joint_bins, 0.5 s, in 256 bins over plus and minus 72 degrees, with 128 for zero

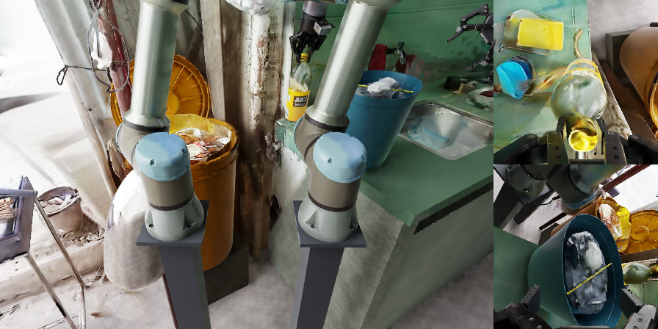R joints 7 -79 73 -43 -73 -47, 258 -550 374, 21 67 -71, 59 50 64, 87. L joints 37 -72 80 -106 -73 -73, 559 -191 288, 30 8 -95, -37 93 -4, 37. Camera -565 2 576, 83 1 -56, 1 -100 0

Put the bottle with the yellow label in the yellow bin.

128 128 128 128 128 128 254 133 95 171 108 125 144 1
